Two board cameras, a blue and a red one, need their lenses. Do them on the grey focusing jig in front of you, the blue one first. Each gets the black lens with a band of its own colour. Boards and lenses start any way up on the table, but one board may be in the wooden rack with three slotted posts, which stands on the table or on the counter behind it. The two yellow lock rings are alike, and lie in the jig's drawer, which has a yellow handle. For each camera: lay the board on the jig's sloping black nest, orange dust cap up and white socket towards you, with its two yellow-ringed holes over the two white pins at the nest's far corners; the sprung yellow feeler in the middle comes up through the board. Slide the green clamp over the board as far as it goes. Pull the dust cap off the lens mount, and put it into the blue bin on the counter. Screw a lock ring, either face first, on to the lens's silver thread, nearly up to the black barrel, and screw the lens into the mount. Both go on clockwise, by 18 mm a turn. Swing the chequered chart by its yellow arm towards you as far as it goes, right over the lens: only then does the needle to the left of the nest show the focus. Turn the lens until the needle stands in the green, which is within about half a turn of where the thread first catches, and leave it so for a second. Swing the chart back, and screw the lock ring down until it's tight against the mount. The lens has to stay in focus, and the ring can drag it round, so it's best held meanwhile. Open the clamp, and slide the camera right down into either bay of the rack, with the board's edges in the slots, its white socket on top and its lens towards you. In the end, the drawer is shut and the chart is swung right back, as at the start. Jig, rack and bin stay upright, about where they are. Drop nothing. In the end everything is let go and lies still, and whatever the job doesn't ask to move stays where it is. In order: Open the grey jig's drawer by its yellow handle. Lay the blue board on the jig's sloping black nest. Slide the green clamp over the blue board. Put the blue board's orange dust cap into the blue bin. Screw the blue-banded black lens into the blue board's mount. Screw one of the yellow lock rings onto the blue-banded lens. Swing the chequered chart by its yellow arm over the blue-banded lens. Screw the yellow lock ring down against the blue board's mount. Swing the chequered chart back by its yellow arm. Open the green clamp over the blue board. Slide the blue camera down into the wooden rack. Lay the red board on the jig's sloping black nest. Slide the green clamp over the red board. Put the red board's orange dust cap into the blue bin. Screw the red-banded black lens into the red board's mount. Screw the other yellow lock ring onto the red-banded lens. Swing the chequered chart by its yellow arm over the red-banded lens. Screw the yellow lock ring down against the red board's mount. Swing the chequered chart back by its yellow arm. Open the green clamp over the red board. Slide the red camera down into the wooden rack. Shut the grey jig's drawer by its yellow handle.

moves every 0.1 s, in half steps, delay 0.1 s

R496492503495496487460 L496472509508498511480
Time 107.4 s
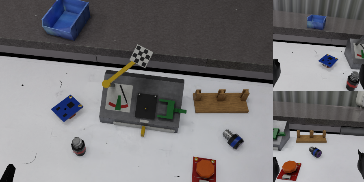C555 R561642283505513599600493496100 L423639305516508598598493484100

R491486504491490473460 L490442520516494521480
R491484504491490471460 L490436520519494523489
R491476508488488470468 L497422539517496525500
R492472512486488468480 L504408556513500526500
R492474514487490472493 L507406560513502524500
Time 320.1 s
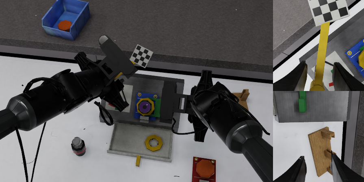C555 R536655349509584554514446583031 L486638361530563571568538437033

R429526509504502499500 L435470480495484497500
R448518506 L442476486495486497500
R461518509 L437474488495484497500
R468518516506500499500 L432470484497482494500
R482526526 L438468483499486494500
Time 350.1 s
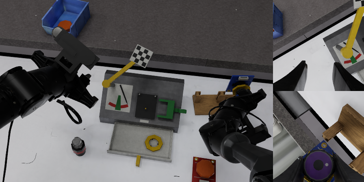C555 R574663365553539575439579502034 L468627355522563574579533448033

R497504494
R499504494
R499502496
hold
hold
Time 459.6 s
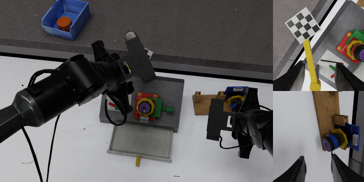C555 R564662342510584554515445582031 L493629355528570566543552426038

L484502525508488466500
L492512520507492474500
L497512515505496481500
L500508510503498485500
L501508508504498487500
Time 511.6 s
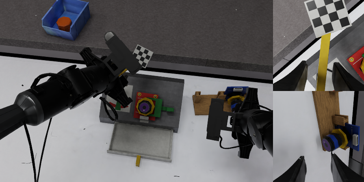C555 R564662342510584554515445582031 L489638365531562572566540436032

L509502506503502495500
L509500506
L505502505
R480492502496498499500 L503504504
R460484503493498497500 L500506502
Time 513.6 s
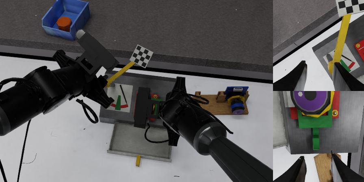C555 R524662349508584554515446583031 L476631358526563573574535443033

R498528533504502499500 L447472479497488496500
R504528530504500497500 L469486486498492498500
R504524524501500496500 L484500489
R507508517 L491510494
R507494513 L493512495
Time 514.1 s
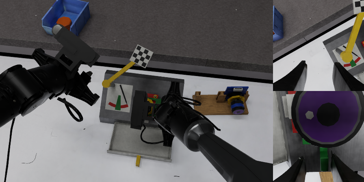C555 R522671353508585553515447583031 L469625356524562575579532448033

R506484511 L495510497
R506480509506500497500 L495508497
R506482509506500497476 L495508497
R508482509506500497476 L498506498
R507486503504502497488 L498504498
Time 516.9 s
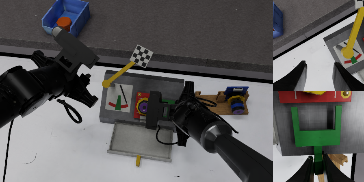C555 R531671354508583555515444582010 L468627355522563574579533448033

R522496496
R521498494
R521498494
R521496494
R521496494
R521498494
R521498494
R521498494
R522496496
R521496494
R521496494498502498521
R521498494498502498521
R514498499498500500513
R494508503
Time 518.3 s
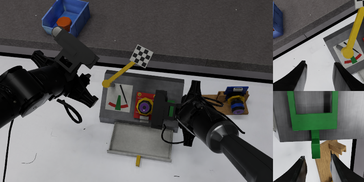C555 R536669352511583554515445582029 L468627355522563574579533448033

R486512503
R486510503
R483504487498500502500
R482498469492500501500
R468482451492500512525
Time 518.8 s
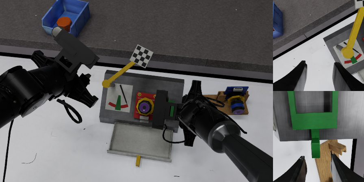C555 R535669352510584553515446583030 L468627355522563574579533448033

R454460441495498519525
R442452440499496527513
R436454441500496531500
R444466453501496526500
R436470463504494530500
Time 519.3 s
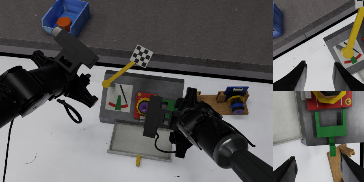C555 R527663342499586551521450584054 L468627355522563574579533448033

R425470469505490536500
R426472473504490534500
R420468476507490539500
R415464479510492543500
R430470487509496535500
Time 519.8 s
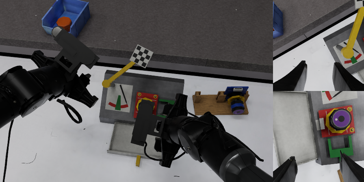C555 R513657334477582552527454585054 L468627355522563574579533448033

R431462493511500539500
R430456497514504542500
R434448504517510548500
R441444509519516549500
R466448516519526545500
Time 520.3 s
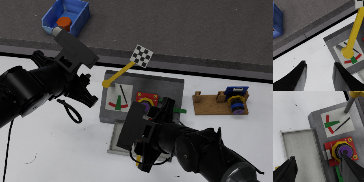C555 R499650331457570557537456582054 L468627355522563574579533448033

R488454521518536541500
R514468522510544533500
R532480520507550527500
R547496522505548515500
R557510522505546503500
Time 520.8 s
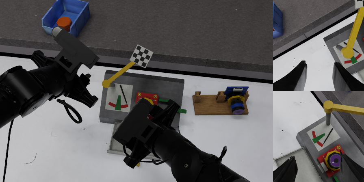C555 R498644334458555573563460566054 L468627355522563574579533448033

R548522530504538501500
R533528533506526499500
R517532535504518501500
R507538527500512502500
R504534520498508502500
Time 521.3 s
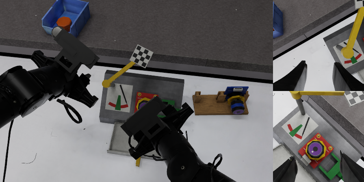C555 R506647339474551582576459550054 L468627355522563574579533448033

R501528516499508504500
R503524516498508502500
R505524515498508502500
R505522515498506502500
R505518515499508504500
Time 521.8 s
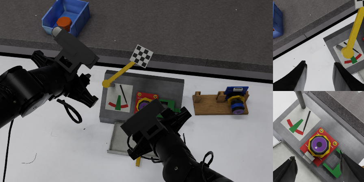C555 R505653340476553581579462548054 L468627355522563574579533448033

R505514513500506502500
R503508514
R502504512
R502500512
R504498511
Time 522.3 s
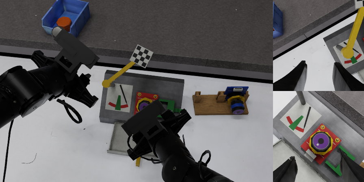C555 R506655341476554580580465548054 L468627355522563574579533448033

R502498512
R502500512
R502498510
R501496508
R499494506
R499494504
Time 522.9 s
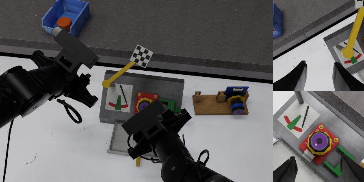C555 R506656342478554581581464546054 L468627355522563574579533448033

hold
hold
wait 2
R497498515504498499500
R493496528508496499500
R491504538506498501500
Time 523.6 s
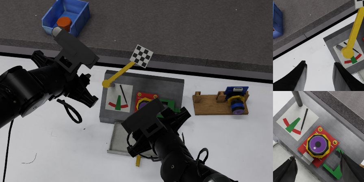C555 R506655342477553582581463546054 L468627355522563574579533448033

R490514543
R492520542
R492524542498502502500
R494522534
R495522527498502500500
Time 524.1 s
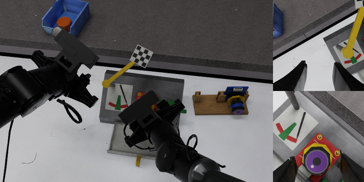C555 R504660352477552582580462546054 L468627355522563574579533448033

R496512513
R499502506
R500492502
R500490500
R500490500
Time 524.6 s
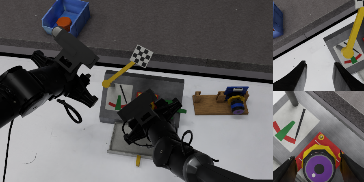C555 R503663354478553582580462546054 L468627355522563574579533448033

R500492500
R500492500500500502460
R500492500500500502460
R500492500500500502460
R500494500500500502467
R500494500500500502467
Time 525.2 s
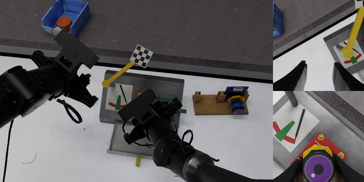C555 R503663354478553582580463546034 L468627355522563574579533448033

R500494500500500502467
R500494500
R500496500
hold
hold
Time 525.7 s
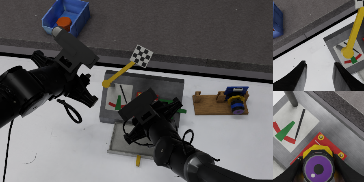C555 R503663354477553582581463546034 L468627355522563574579533448033

R498496490498502500490
R498496480494504501490
R503484475496506503490
R509474474498508502490
R532472478501516506490
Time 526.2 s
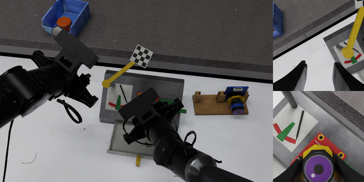C555 R504661353478554581582465545034 L468627355522563574579533448033

R556468483503524507490
R577470486505532513490
R585472484505536515490
R573482488503530514490
R572486484503530514490
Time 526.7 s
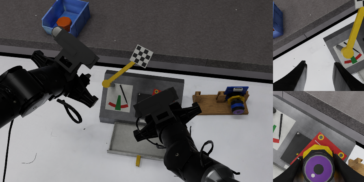C555 R514653349488550586591472530034 L468627355522563574579533448033

R576488480503532516490
R568492481502528512490
R571490478502530512490
R576490473503530514490
R567494475502526512490
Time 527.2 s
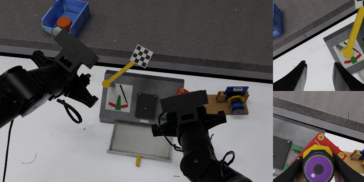C555 R528647345500546589598482510034 L468627355522563574579533448033

R570492474504528511490
R574490474506530511490
R561496478506524509490
R558500493509522506490
R554502504511522506490
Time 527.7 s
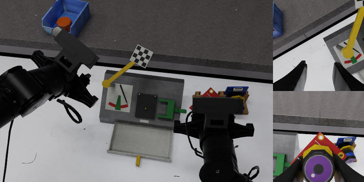C555 R541641341512542590599493489034 L468627355522563574579533448033

R550518529513520506490 L517510485491494494500
R544534549513518504490 L535522469477490488500
R532562559507514503490 L551532458471484485500
R520578561503510504490 L563538456466482484500
R514566550502506502490 L556536463471484487500
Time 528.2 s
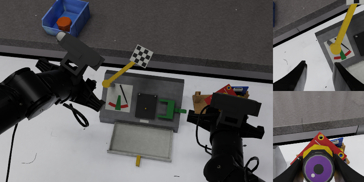C555 R551645347523537590597503474034 L472629351522569569583524450033

R513562536500504500490 L554540463471484489500
R513560528498506498490 L559544456470482489500
R512552522497506496490 L553540459474484491500
R509534517508514523490 L551548458474484493500
R506514511519524549490 L551552456475482495500
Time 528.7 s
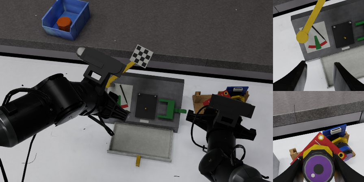C555 R553658352524541588595509470034 L483636343520579558590509457033

R504504509526528562490 L551556456475482497500
R503502507529530568490 L546564453477482498500
R503502507530532572490 L540568452477480498500
R501504506527530570490 L536570453480480500500
R501506506527530570490 L528576452480480504500
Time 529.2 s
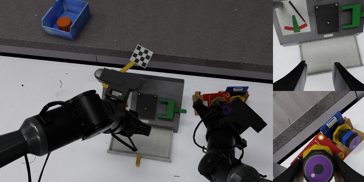C555 R553657353525539589570556456034 L493647335518585549594499467033

R501506506527530568490 L523580449481480506500
R501506506527530566490 L517580448481482508500
R501506506518520543490 L505560460485486509500
R499506504518518543490 L500552465490488510500
R501506504518520543490 L498548468490488510500
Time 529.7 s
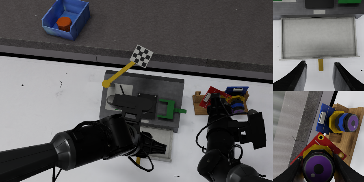C555 R554657353527537589524587456034 L498659327513590542597496478033

R499506504519520545490 L496550468490490510500
R499506504517518537490 L492546471492490512500
R499506506513514528490 L489538474492492512500
R501506506513514528490 L490532478494494511500
R501506506514514530490 L486528480494494511500
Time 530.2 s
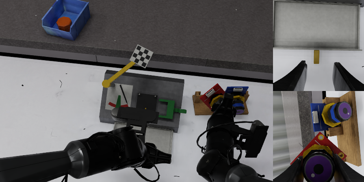C555 R555656353527537589489593465034 L500666322510592538599497483033

R501506506514516532490 L485528483494494511500
R501506504514516532490 L485528483494496511500
R499506504514516532490 L484528481494496511500
R499506504513514526490 L484526481496496511500
R501506506522524551490 L483522485496496511500
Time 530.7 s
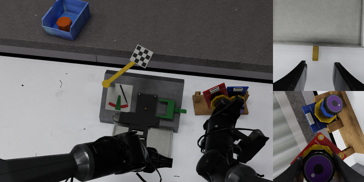C555 R555656353528536589459588477034 L501669321508593537599498485033

R501506506529534578490 L483516487498496511500
R501506506524528563490 L484514491498498511500
R501506504514516530490 L482512491498498509500
R501506504505504503490 L482512491498498511500
R501506504501502494490 L482510493498498511500
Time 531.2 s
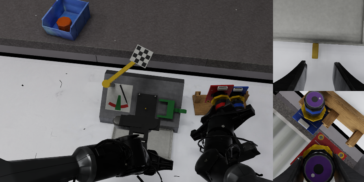C555 R556656353530536588426567497034 L501670320507593536599498486033

R501506504500500492490 L484508493498498509500
R501506504500500490490 L487506494497500507500
R501506504500500490490 L491504498
R501502504500498492490 L495502497
L498502498
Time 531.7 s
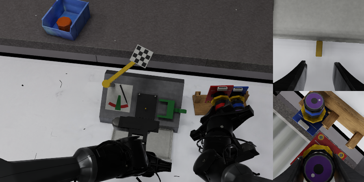C555 R556657353531536588427568498034 L499671319504593536599501487033

hold
hold
hold
hold
hold
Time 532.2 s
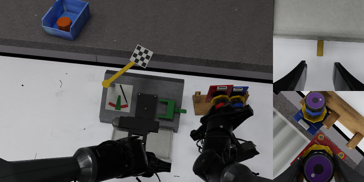C555 R556657353531535588428570498034 L499671319504593536599501486033

hold
hold
hold
R501500514500502502490 L505508513504500497500
R501496528 L509518527507500495500
R500500543 L508534533505500495500
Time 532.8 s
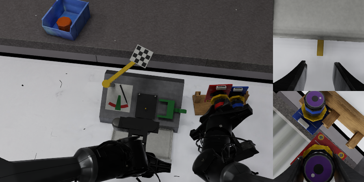C555 R555657355531534589429570498034 L499672319503593535599502486033

R503506548 L509544537505498495500
R503514546 L504544530502498498500
R502516542 L498542523500496500500
R503524526 L499524514
R502528512 L502508510
